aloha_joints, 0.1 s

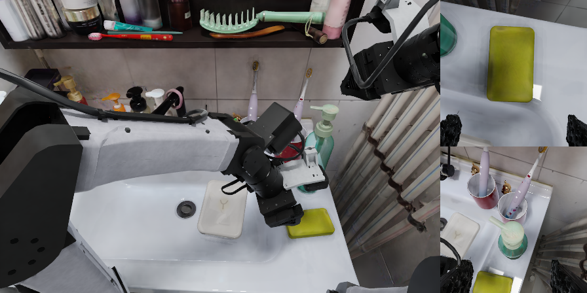R joints -20 75 96 -76 -25 -31, 299 -218 341, 63 22 -75, 33 -94 0, 60. L joints -48 92 61 -31 17 28, 213 -124 109, 7 -52 -85, -99 -16 2, 80. Camera -73 -10 568, 70 6 -71, 5 -100 -3
[-0.844, 1.603, 1.058, -0.548, 0.295, 0.483, 0.85, -0.344, 1.315, 1.674, -1.326, -0.429, -0.546, 0.63]

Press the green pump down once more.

[-0.831, 1.554, 1.089, -0.599, 0.319, 0.508, 0.85, -0.344, 1.315, 1.674, -1.326, -0.429, -0.546, 0.64]
